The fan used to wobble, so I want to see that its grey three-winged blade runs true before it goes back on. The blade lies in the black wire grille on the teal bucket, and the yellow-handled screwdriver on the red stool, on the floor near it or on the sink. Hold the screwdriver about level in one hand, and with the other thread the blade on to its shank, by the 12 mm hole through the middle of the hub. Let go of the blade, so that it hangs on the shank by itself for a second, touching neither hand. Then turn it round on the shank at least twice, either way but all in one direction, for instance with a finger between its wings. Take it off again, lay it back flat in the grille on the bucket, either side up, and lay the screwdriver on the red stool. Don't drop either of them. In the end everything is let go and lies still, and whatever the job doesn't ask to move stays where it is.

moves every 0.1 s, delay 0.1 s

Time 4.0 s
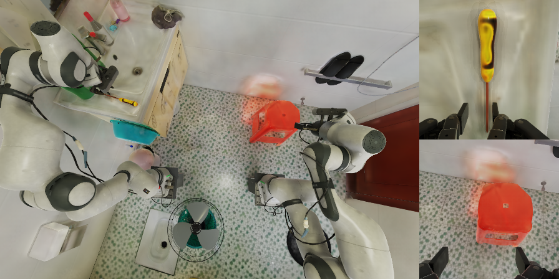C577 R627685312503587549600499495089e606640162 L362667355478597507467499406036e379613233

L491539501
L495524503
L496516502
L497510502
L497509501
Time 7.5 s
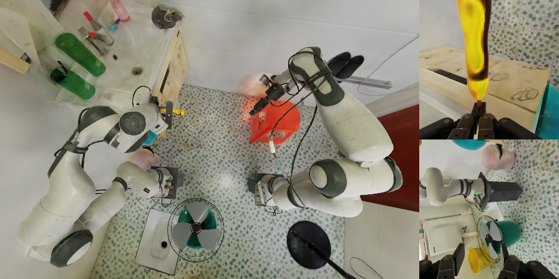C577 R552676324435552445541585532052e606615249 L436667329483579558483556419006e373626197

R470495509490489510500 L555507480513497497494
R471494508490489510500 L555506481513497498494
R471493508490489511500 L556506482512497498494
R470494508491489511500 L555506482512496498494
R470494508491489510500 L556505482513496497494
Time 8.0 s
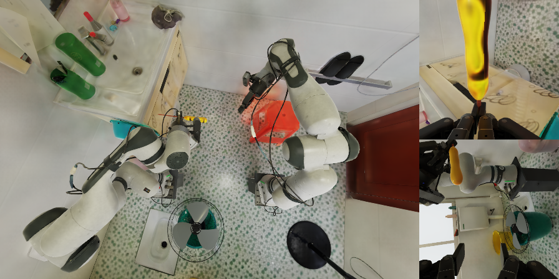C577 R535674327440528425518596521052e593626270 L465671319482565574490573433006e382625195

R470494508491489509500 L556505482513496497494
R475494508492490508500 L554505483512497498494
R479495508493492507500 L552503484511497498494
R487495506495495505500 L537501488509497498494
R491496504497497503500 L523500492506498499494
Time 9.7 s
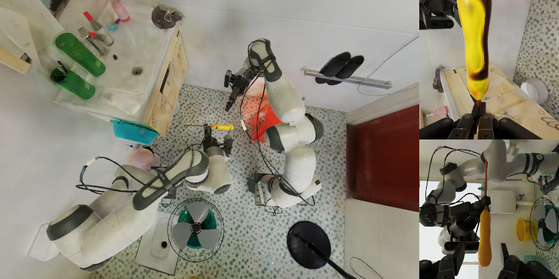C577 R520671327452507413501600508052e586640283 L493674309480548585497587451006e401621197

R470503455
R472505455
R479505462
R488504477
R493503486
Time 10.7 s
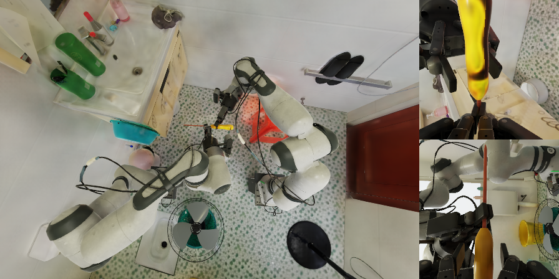C577 R506673304452508413501600508052e584627268 L493674309480548585497587450006e401621197

hold
R500501501500500501460
R501501500500500501460
R500501500500500500460
R500500500500500500469
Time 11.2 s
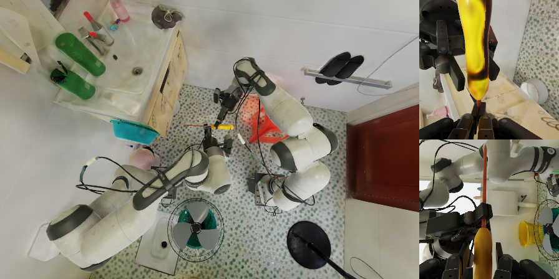C577 R506673304452508413500600508029e584627268 L493674309480548585497587451006e401621197

R500500500500500500479
R500499500500500500483
R500499500500500500483
R500499500500500500483 L500501500500500500540
L500501499500500500540
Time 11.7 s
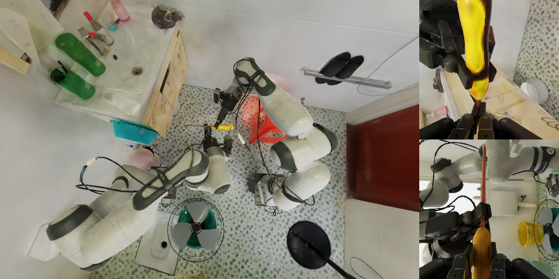C577 R506673304452508413501600509026e584627268 L493674309480548586497587451007e401621197

L500501499500500500540
L500500500500500500540
L501497495500500500540
L502494490500500500540
L504488477500500500540
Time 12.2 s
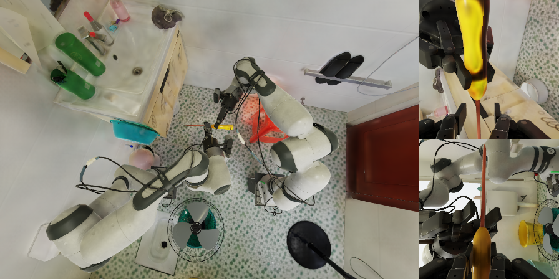C577 R506673304452508413501600509026e584627268 L494673307481548586497587450050e400621197

L506483469500500501538
L506490462498501502530
L505500461495503503521
L501520459491507506513
L499530457489510508500
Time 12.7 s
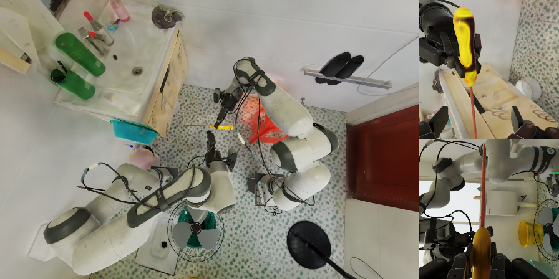C577 R506673304452508413501600509026e584627268 L497672288483553583489583445089e395622195

L496541455488511509500
L497543456487511509500
L498545456486511509500
L499544456486512510500
L498544455486512509500
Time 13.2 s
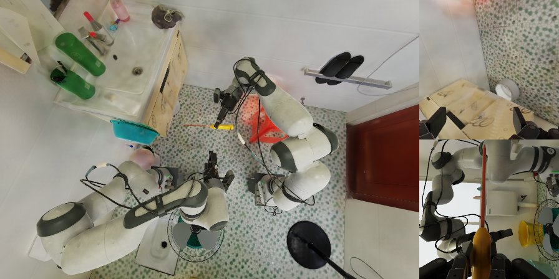C577 R506673304452508413501600509026e584627268 L495697262489571570460561432089e388620200

L498544454487512509500
L497543455487512508500
L496543455487512508500
L495541454488512507500
L494541453489511507500
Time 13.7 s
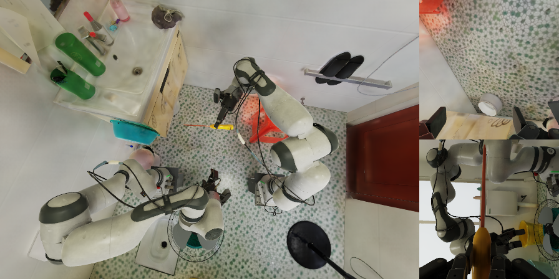C577 R506673304452508413501600509026e584627268 L493718240491582556439540431089e389617207

L493540452489511506500
L492539453488511505500
L491538452489512504500
L490538451490512503500
L489537450490511503500
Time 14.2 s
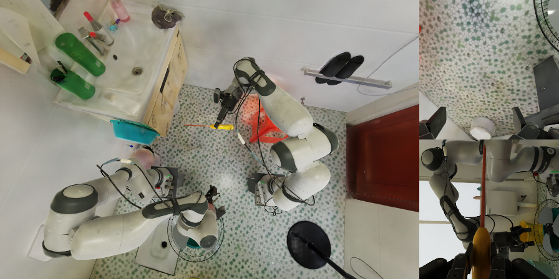C577 R506673304452508413501600509026e584627268 L489738214493591541422520441089e395614214

L488536450490510502500
L487535450490510502500
L487534450491511501500
L488532454492510500500
L489530455492509499500
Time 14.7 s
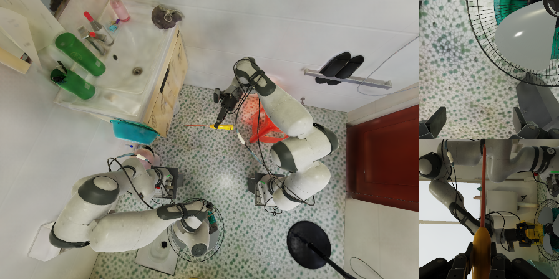C577 R506673304452508413501600509026e584627268 L481756188496597526411509455089e412614223

L488530455492509500500
L488531454492509500500
L488532453493510500500
L488530449492511498500
L487532448492510499500
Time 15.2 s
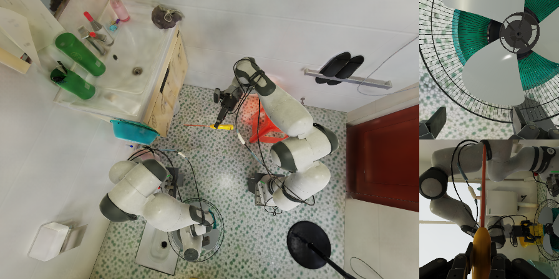C577 R506673304452508413501600509025e584627268 L473772163499599511404503473089e442624233

L488535449491510500500
L491540457493509500500
L493544466494507499500
L499541483497503499500
L503535494
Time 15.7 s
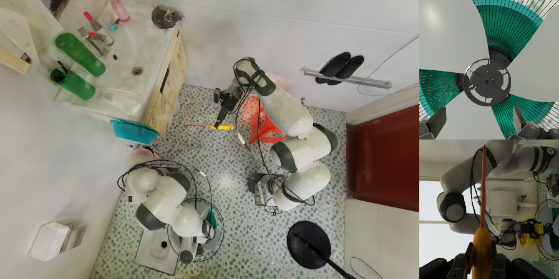C577 R506673304452508413501600509025e584627268 L466793144499600500401499486089e458638222

L506517500
L503504499
L502497499
L502497499
hold
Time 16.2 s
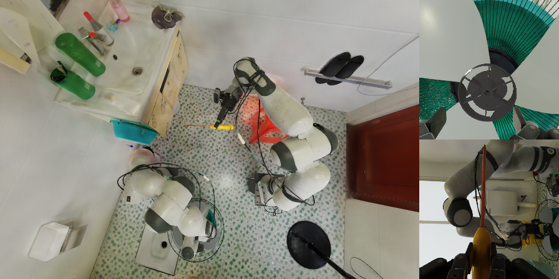C577 R506673304452508413501600509025e584627268 L467797144500600500401500486089e462644219

hold
L499499496
L497499492
L495502488
L495505486500499500500
L497509490
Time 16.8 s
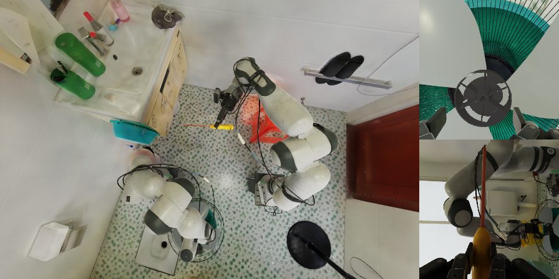C577 R506673304452508413501600509025e584627268 L465798139500600500401500485089e462645217

L500512497
L502513500
L502513499
L501512498
L501510499
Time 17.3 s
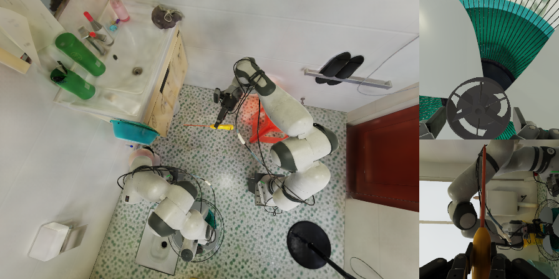C577 R506673304452508413501600509025e584627268 L465803139500600500401500485089e464649214

L501506499
L502502499
hold
hold
hold
L500500500500500500481
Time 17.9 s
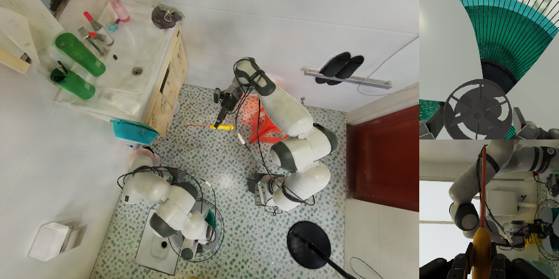C577 R506673304452508413501600509025e584627268 L465805139500600500401500485087e464650213

L500500500500500500481
L500501500500500500484
L500501500500500500487
R501502499500499500490 L500495500500500500487
R502504497500497500490 L500489500500500500487
R505510493500494500490 L500472500
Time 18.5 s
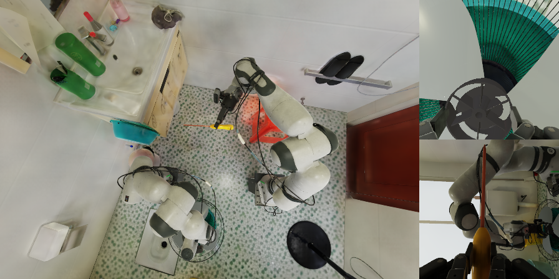C577 R507673303453507412500600508025e584628269 L465804138500600500401500485082e463647214

R507514492500491500490 L500459502
R510519489499488499490 L502453507503500499490
R512522487499486499490 L502454511505500499490
R513524486499485500490 L505456519510500497490
R514524486499485500490 L510456527513500495490
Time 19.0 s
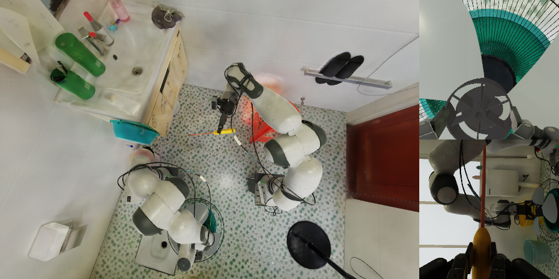C577 R512684297472506404499600506025e579634273 L467782142503600506401504485082e453634219

R514524485500484500490 L515457536518500492490
R514524485500484499490 L516458540521500492490
R514524484500483499490 L518459543523500491490
R515525485499483500490 L519459541522500491490
R515526486499483500490 L519460542522500491490
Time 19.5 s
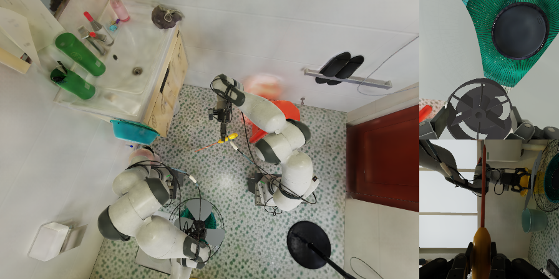C577 R519697288501504400499600504025e572641277 L477760162520589542404526490082e437622220

R515526486499484500490 L519460543522500491490
R515525486499484500490 L520460542523500491490
R515525485499484500490 L520460542523500490490
R514525486499483500490 L520459541523500490490
R514525486499483499490 L520459542522500490490
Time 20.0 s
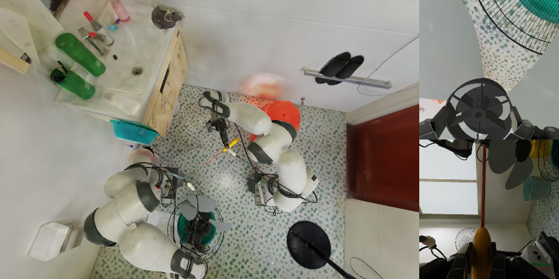C577 R526710280530502405498600501025e564648278 L488740184533560573410544505082e431620217

R515525486500484500490 L520458542522500491490
R515526486499484500490 L520459542522500491490
R515525486499484500490 L519459542523500490490
R514525486499484500490 L519459542523500490490
R512521488500487500490 L519464542521500491490
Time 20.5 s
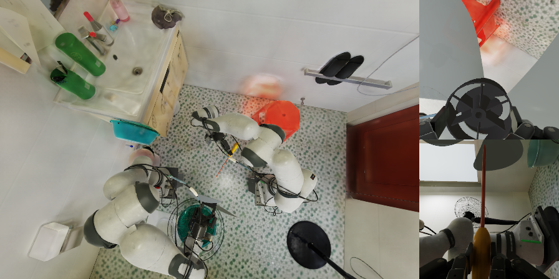C577 R533724272556499417500600499025e557653275 L498718206541519589419553525082e431620217

R510516491500489500490 L520468544518499493490
R507511495499493500490 L518482540510500496490
R505508498499496500490 L516493535503500499490
R502503500 L507497519
L501497507
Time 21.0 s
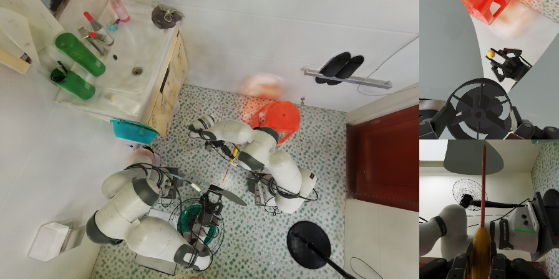C577 R536729269565498424500600498025e554655273 L507710225541502591423555533082e432619219

R500498501 L498498498
L498498500
L499498502
L499498502
hold
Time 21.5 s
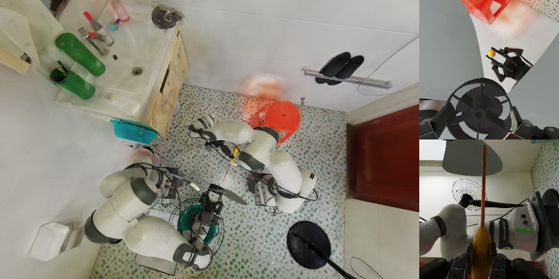C577 R536729269565499424500600498025e554655273 L507710224541502591423554533082e431619220

hold
hold
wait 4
L505514499
L510528498
L510526499
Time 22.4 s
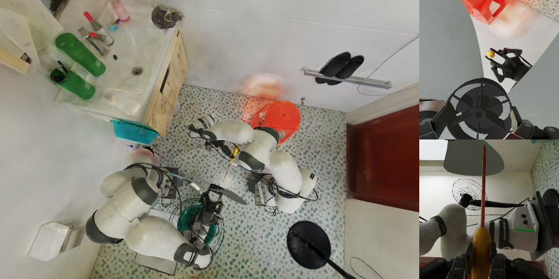C577 R536729269566499425500600498025e554655273 L508714223541502591423554533082e434621219

L511524500
L512523497
L511526497
L509521503
L508509505
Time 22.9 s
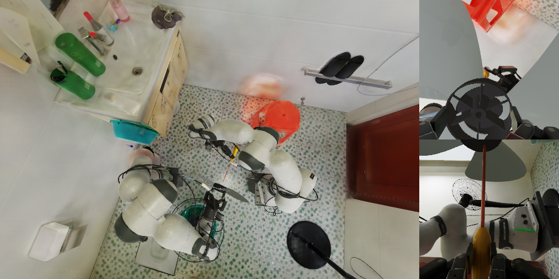C577 R536729269566499425500600498025e554655273 L513727224540502592422554533082e447629217

L507503506
L505503508
L505502509
L505501509
L505501511
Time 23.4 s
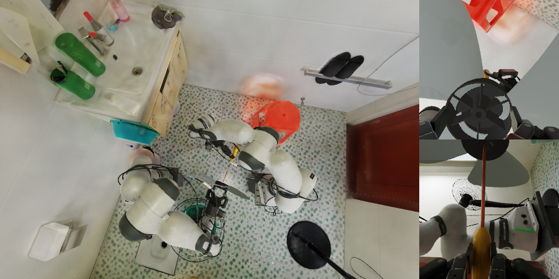C577 R536729269566499424500600498025e554655273 L515727228540502592423554533082e448630219

L506501512
L507501515
L508501516
L508501517
L507502514
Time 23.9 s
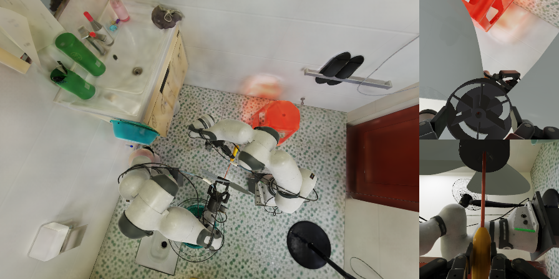C577 R536729269566499424500600498025e554655273 L519728235540502592423554533082e448629221

L506501511
L505501508
L504500507
L504501507
L504501507
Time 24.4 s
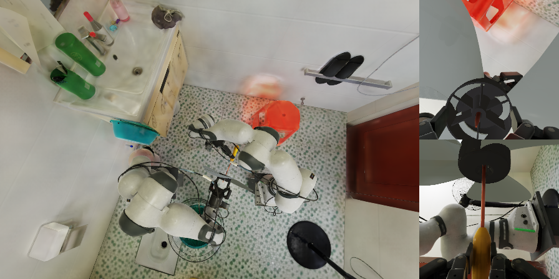C577 R536729269566499424500600498025e554655273 L521728240540502592423554533082e448628223

L504501507
L503501506
L501501503
hold
hold
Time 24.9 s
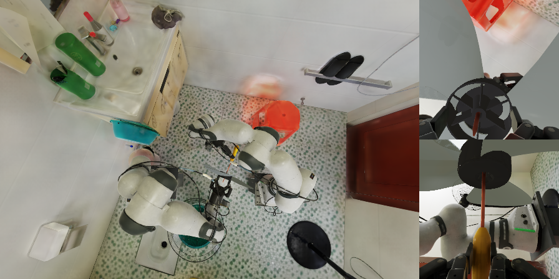C577 R536729269566499424500600498025e554655273 L522728242540502592423554533082e448628224

hold
L501500500500500500514
L501500500501500500506
L501500500501500500506
hold
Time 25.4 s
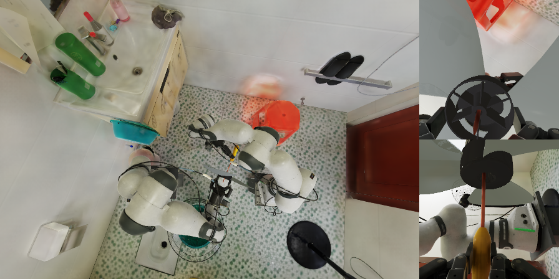C577 R536729269566499425500600498025e554655273 L522728242541501591423554534089e448628224

L499502497
L497503495
L494503489
L492502485
L490501477
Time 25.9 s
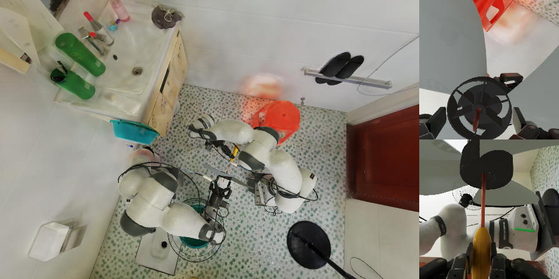C577 R536729269566499425500600498025e554655273 L520729238541501591423554534089e448629222

L487501473
L488501476
L491500483
L497500495
hold
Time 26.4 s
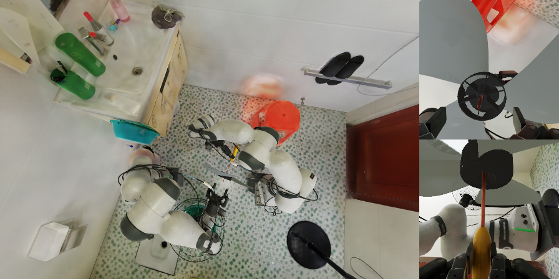C577 R536729269566499425500600498025e554655273 L516729228541501591423554534089e449631218

hold
hold
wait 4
L501518497499500500460
L502536495499500500460
L506553498500500500460
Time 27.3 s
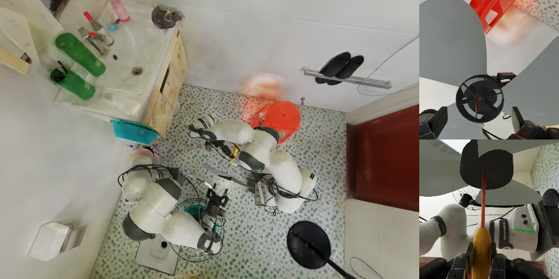C577 R536729269566499425500600498025e554655273 L516736227540503591422554533076e453635217

L510556503502500499460
L516535519501500499460
L519514532500500500460
L518499538499501500460
L515500536499501501460
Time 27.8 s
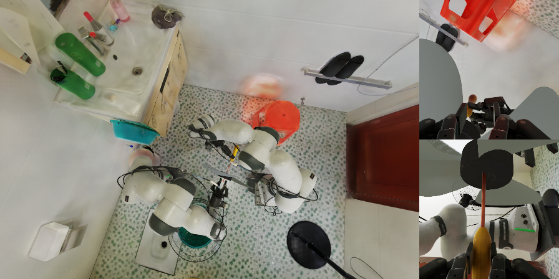C577 R536729269566499425500600498025e554655273 L523751239540502592423554532031e463646217

L495501525501501500469
L481499516500501500478
L464485514500501500487
L456474519
L460457520
